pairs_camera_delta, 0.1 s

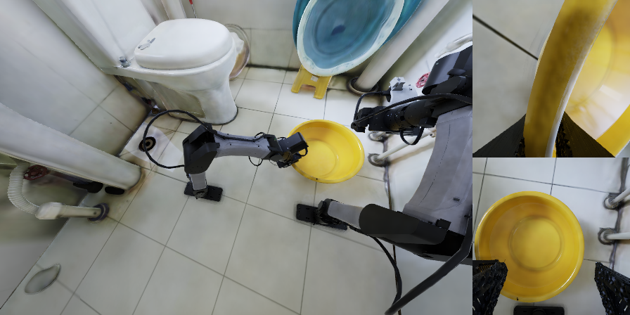R 434 -101 444, 19 -3 98, 97 12 -19, 94. L 271 12 657, 62 18 77, 74 -48 -48, 17. Camera 709, -12 -43 -89

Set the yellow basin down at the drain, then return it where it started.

R: position x=+0 y=+0 z=+0 | L: position x=-4 y=+4 z=-1 rotation rx=-1.3 ry=-0.5 rz=+0.2 grip=+39
